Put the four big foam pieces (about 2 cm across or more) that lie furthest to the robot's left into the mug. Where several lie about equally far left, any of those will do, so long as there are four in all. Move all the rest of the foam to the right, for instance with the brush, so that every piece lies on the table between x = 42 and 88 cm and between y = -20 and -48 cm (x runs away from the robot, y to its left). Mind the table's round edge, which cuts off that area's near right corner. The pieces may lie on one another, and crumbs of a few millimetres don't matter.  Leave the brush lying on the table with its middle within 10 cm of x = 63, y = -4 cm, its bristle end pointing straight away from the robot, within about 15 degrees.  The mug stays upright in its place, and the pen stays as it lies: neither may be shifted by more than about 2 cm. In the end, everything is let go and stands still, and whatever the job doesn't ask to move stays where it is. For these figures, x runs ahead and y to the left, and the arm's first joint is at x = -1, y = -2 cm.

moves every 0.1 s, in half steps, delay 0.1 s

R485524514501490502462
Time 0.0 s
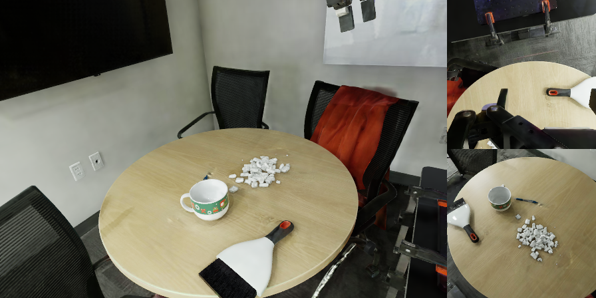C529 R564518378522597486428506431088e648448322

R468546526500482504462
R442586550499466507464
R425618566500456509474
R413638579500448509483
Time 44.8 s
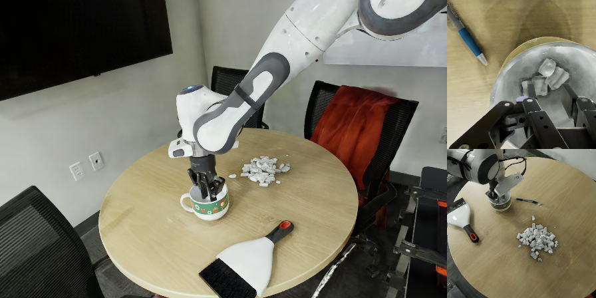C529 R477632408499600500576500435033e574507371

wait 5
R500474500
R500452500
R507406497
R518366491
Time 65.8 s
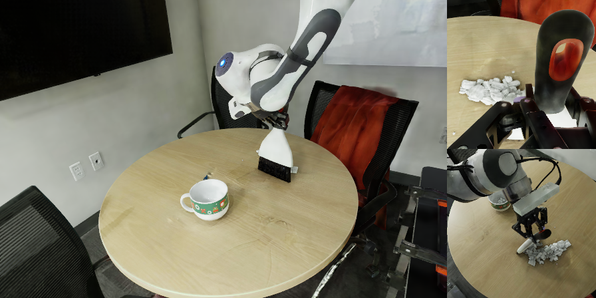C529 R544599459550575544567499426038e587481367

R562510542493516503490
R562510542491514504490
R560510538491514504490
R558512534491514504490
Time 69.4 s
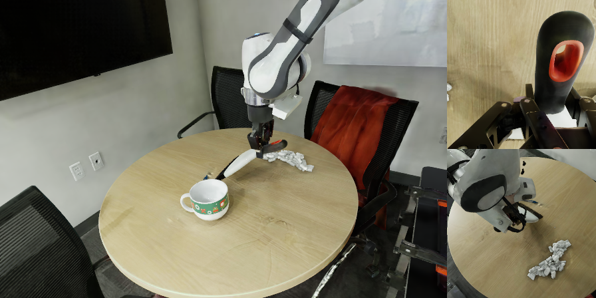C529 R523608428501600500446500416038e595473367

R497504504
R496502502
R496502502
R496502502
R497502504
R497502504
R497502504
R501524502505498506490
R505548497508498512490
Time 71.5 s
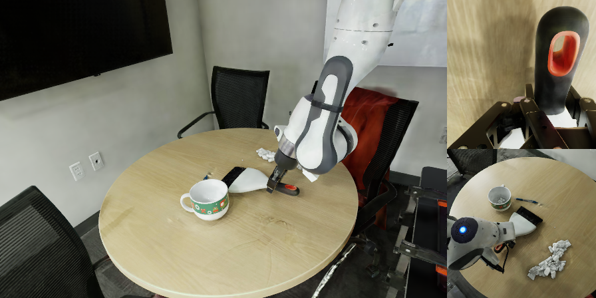C529 R528640425469593521445500417038e591490381

R496516500500496500522
R496514500500496500522
R497512499500496500522
R497512499500496500517
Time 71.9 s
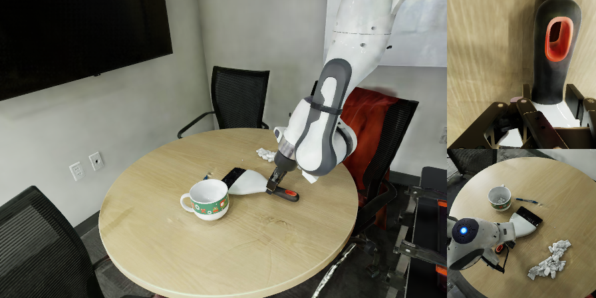C529 R528641425468592521445500416048e591491381

R500512500500496500508
R500510500
R500506500
hold
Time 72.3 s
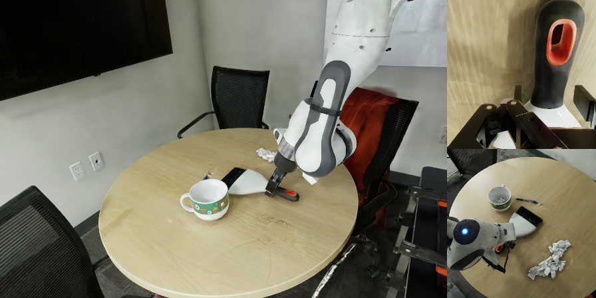C529 R528642425468593521446500416060e591492382

hold
hold
hold
hold
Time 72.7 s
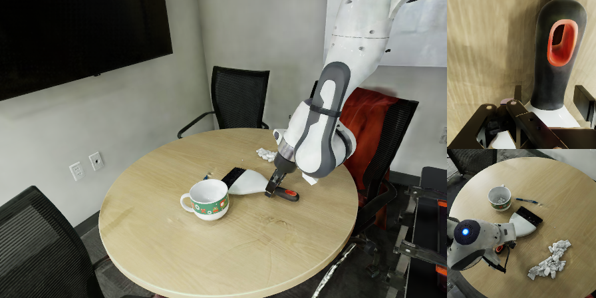C529 R528643425468592521447500415060e591492382

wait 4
R502476499
R503456496
R506412495
R515376489
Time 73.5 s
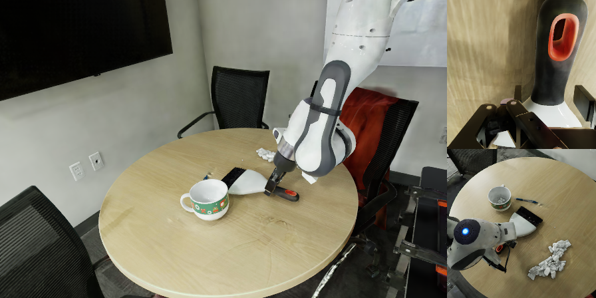C529 R527642425467592521447500415060e591492382

R523356483
R529350477495502494500
R534366473494502492500
R534384473494502492500
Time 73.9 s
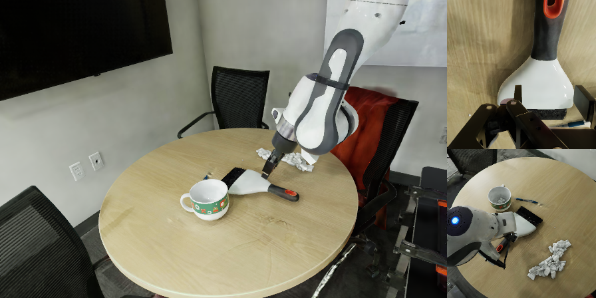C529 R526623427465591523447501415060e597478376

R531412472495502494500
R528436476493502494500
R525462477494502496500
R522480481494502496500
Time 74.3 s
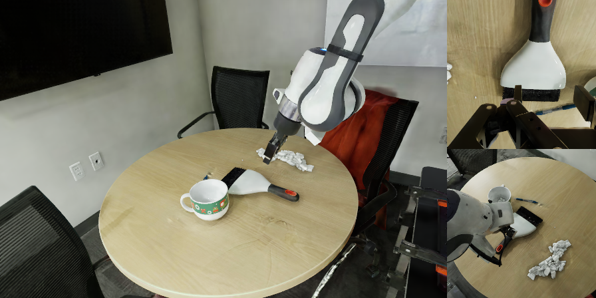C529 R528610425466591522448501415060e604468369

R519490484496502495500
R515496484496502495500
R511494486496502495500
R510492489496502495500
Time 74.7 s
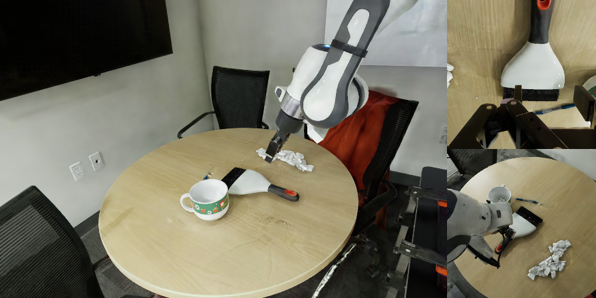C529 R529609425467592522447501415060e605467369

R508492489
R506492493
R504494494
R503498496
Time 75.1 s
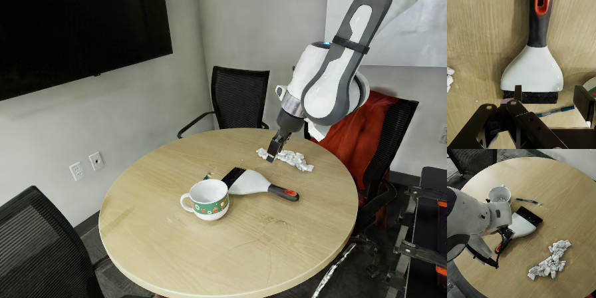C529 R530608424468593520447500415060e606466368

hold
hold
R498504501
R497502504
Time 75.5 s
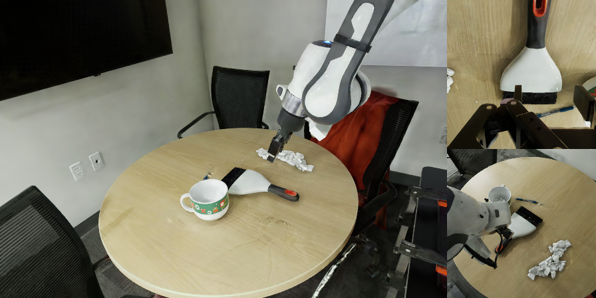C529 R530608423468593520447500415060e607465367

R497502504
R498502505
R498502505
R497502504
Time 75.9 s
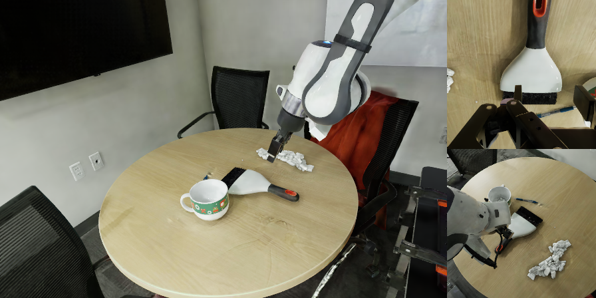C529 R530608423469593520447500415060e606465367

R497502504
R496502502
R496502502
R496502502
R496502502
R497502504
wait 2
R500504500
R500504500
hold
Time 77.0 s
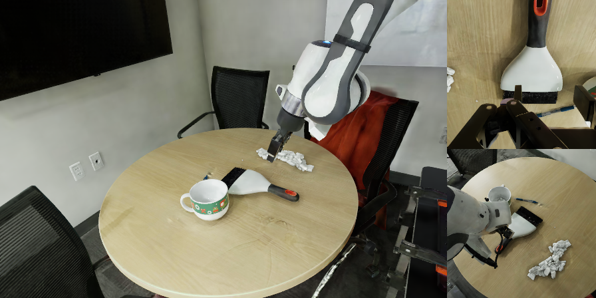C529 R530608423468593520447500415060e606465367

hold
hold
hold
hold
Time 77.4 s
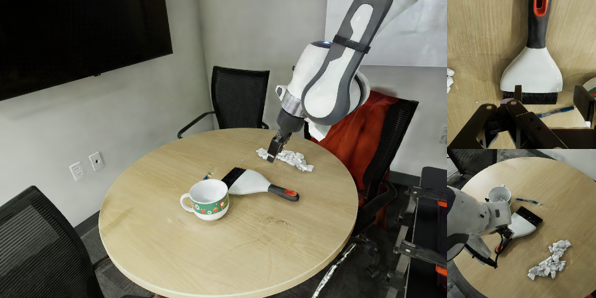C529 R530608423469593520447500415060e606465367

done
